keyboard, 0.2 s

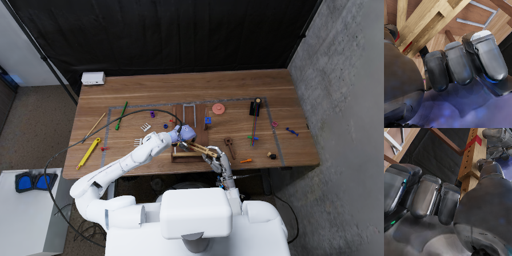R 72 1110 476, -90 0 43, -43 -1 -90, 27, tips -60 -148 236, -58 -183 236, -27 -148 136, -6 -149 133, 15 -156 127. L -6 1107 511, 0 100 -1, 44 1 90, 34, tips -55 151 229, -54 193 229, -23 156 128, -4 159 124, 14 165 116. Camera 1304, 0 87 48, 100 0 0

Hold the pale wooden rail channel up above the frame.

R> x27 L> a2 w1 z8 thumb -1 -2 0 index -1 2 0
